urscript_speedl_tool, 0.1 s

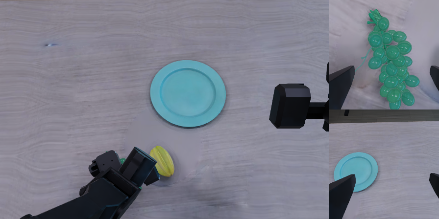R 248 398 215, -1 66 75, 100 1 1, 86. L -113 732 132, -11 91 39, 90 -7 42, 86. Camera 797, 0 91 41, 100 0 0

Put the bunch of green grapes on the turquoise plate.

speedl(in_tool([0.000, 0.000, 0.000, 0.00, 0.00, 0.00]), a=5) # right
rq_move(0) # right
speedl(in_tool([0.001, -0.001, 0.062, 0.00, 0.00, 0.00]), a=5) # left
rq_move(0) # left
